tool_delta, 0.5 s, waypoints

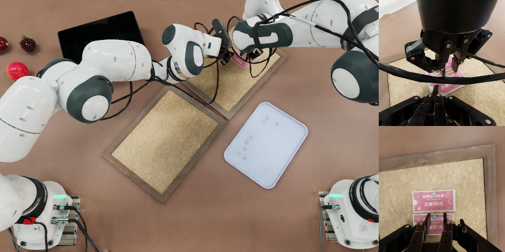R 218 1011 674, 2 100 0, 67 -2 -74, 29. L 158 1010 680, 68 69 25, 34 0 -94, 0. Camera 1038, -1 94 34, 100 1 0

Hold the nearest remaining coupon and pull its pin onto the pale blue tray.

R498496512502499500499 L496497511499501501501
